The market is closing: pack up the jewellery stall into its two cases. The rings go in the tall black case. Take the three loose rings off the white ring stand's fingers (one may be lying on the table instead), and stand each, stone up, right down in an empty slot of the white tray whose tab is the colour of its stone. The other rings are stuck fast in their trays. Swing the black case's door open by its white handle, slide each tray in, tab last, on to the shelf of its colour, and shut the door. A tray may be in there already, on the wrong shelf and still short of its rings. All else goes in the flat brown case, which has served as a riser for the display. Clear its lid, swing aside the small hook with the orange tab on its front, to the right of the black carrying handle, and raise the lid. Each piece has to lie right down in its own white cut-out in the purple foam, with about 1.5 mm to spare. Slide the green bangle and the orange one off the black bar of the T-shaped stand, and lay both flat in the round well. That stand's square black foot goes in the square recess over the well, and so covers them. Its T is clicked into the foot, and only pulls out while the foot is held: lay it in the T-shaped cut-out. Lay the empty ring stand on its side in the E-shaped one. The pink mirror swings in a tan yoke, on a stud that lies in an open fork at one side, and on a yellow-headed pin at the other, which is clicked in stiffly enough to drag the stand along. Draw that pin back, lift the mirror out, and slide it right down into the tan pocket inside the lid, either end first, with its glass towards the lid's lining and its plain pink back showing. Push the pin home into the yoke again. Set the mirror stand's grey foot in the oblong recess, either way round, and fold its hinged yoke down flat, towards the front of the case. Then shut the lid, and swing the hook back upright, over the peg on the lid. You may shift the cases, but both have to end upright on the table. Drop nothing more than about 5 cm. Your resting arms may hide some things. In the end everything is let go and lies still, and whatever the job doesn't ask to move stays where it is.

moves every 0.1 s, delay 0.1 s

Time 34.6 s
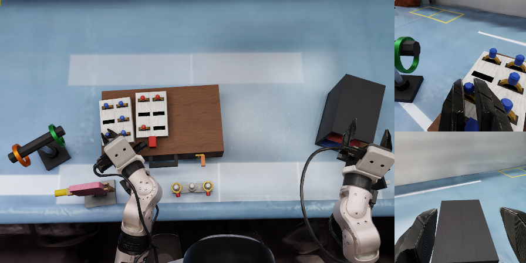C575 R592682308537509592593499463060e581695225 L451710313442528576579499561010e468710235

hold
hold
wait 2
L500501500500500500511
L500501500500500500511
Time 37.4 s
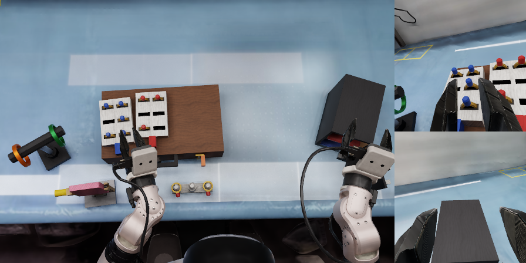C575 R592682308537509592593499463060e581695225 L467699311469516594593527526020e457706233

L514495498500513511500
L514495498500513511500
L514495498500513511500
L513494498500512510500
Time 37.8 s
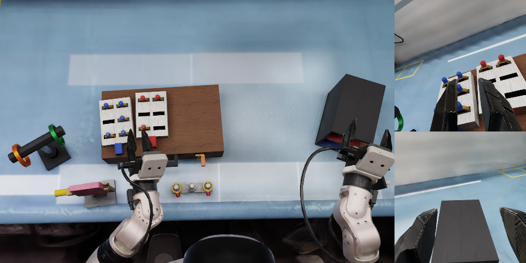C575 R592682308537509592593499463060e581695225 L472698311483514597591539511020e451703233

L513494499500512510500
L513494499500512511500
L513495499500512511500e483484507
L513495498500512511500e483482507
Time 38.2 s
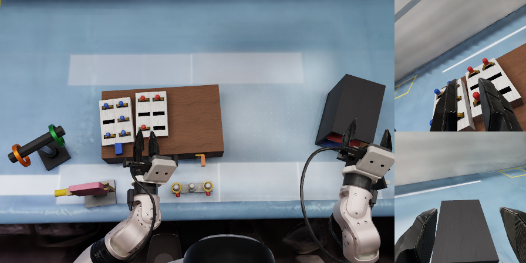C575 R592682308537509592593499463060e581695225 L477697310496513599586550496020e446699235

L514496498500513510500
L514497497500514510500
L514496497500513511500
L513494498501513511500
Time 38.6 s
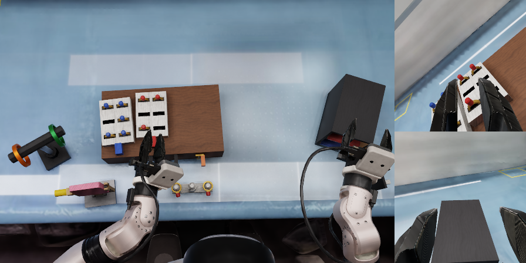C575 R592682308537509592593499463060e581695225 L482697309511515598577561482020e441693237

L513495498501513511500
L511497498501512511500
L512495498501512510500
L512495498501512510500
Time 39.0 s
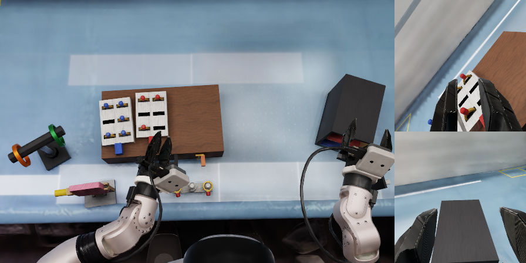C575 R592682308537509592593499463060e581695225 L488697307526519595564571469020e437687240

L512496498501512511500
L512497498501512511500
L511497497501512511500
L511497497501512511500
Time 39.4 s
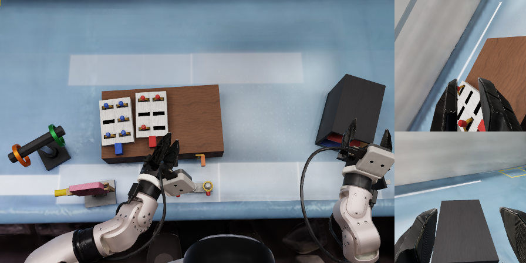C575 R592682308537509592593499463060e581695225 L492697306537523590551577460020e436683242

L511497497501513511500
L511498497501513511500
L510499497501513512500
L510499498501512512500
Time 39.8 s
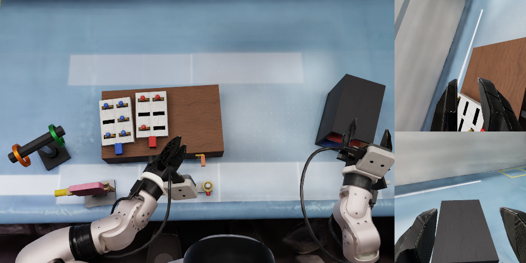C575 R592682308537509592593499463060e581695225 L497697304548529583533582452020e434678245

L509499499501512511500
L509501498501513512500
L510502497501514514500
L509502496502513514500
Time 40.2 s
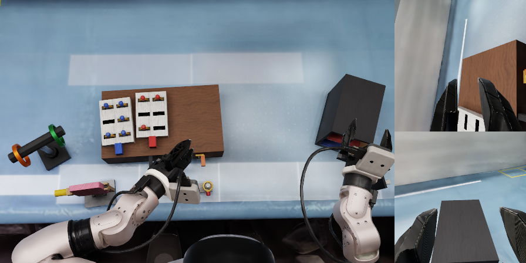C575 R592682308537509592593499463060e581695225 L502698302558536573513584448020e434675247

L507503497502511514500
L505507495502511515500
L505509495502512517500
L505510494502511516500
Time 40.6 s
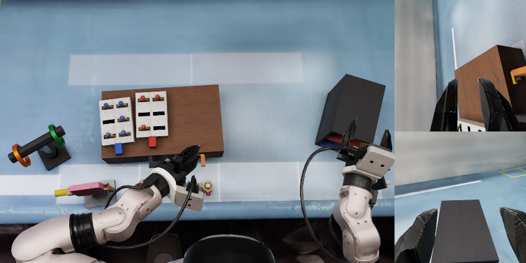C575 R592682308537509592593499463060e581695225 L505700298562546563490585448020e435673250

L504509495502509515500
L504509495502508514500
L503508496502509514500
L503508495503509514500
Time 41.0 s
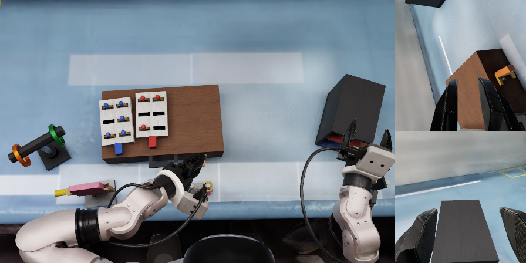C575 R592682308537509592593499463060e581695225 L508704295561557555468581451020e437672254

L503509495503509514500
L503509495503509514500
L502508495502509513500
L502508496502509513500
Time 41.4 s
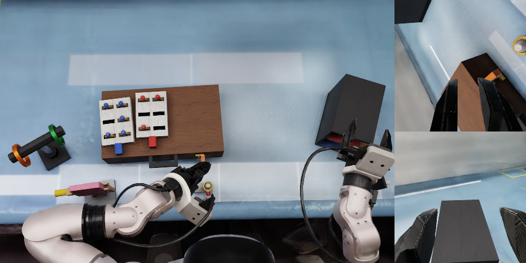C575 R592682308537509592593499463060e581695225 L510708291558567547449575457020e439672258

L502509496502508513500
L502509496503508513500
L501509497503508513500
L500508497503508513500
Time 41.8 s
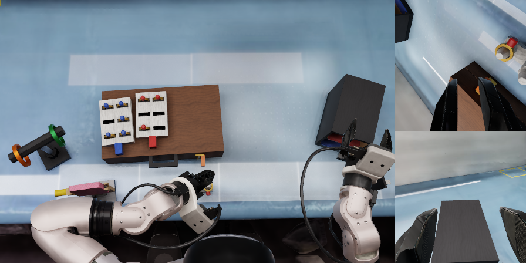C575 R592682308537509592593499463060e581695225 L511713287552575540433565465020e441673261

L500508497503508513500
L500509496503508513500e510506509
L501509496503509514500e511507509
L500509496503509514500
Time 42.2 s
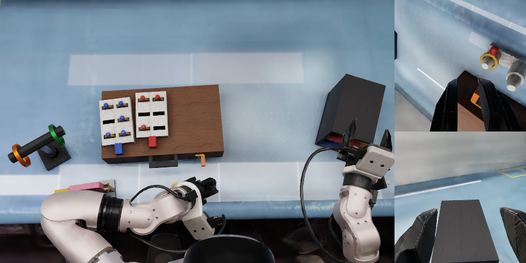C575 R592682308537509592593499463060e581695225 L512717283544583535419554475020e445673265

L500508497503509514500
L498508497503508512500
L498507497502507511500
L497506498502505509500
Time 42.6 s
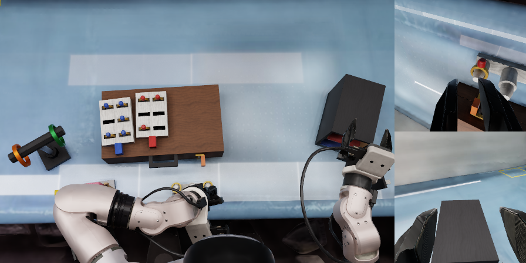C575 R592682308537509592593499463060e581695225 L512721280535589531409540487020e449675269

L499504500502504507500
L498503501503503506500
L499503501503503505500
L499503501503503505500
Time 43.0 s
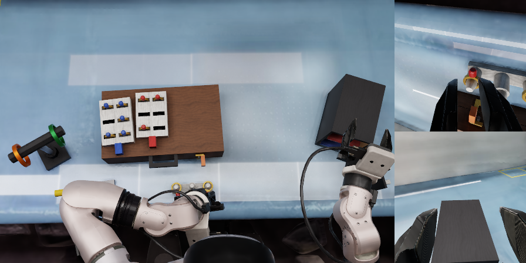C575 R592682308537509592593499463060e581695225 L511723277528592529405531493020e452676270

L499501502502502504500
L500499504
L500497506
L501497506
